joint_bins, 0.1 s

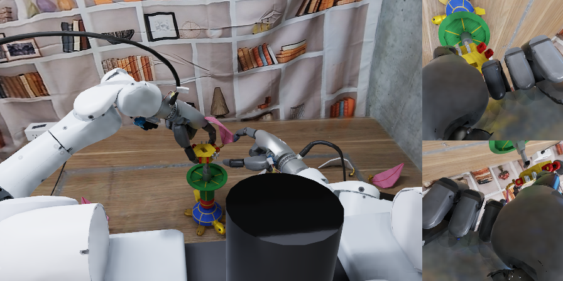R joints -52 -64 -37 -154 14 -48 -34, 467 -48 273, 39 72 -57, -91 38 -14, 66, tips -40 -136 230, -38 -213 230, -7 -148 128, 12 -151 122, 32 -151 116. L joints 13 51 41 -121 28 0 -57, 500 31 258, -5 -4 -100, 87 -50 -2, 59, tips -48 136 234, -50 208 233, -12 147 136, 10 150 133, 29 151 125. Camera -204 71 813, 80 -8 -59, -10 -99 0

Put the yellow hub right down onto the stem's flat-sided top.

129 129 127 127 126 126 128 176 128 128 128 128 128 128 128 128 128 128 128 128 128 128 128 128 128 128 128 128 128 128 44 128 128 128 128 128 128 128 128 128 128 128 128 128 128 128
